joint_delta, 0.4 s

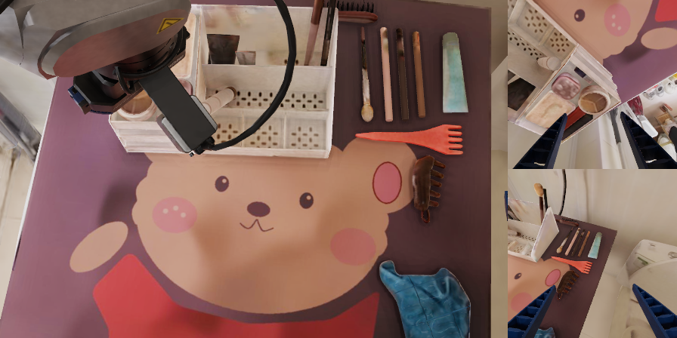R joints 18 -23 -33 -143 124 -71 71, 339 -320 170, 78 20 -59, 27 -96 4, 101. L joints -105 45 -96 -81 -81 -73 -12, 462 130 153, 11 11 -99, -69 73 0, 69. Camera 159 -6 802, 30 0 -95, 0 -100 0

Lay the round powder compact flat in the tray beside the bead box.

L495506498513519495511502
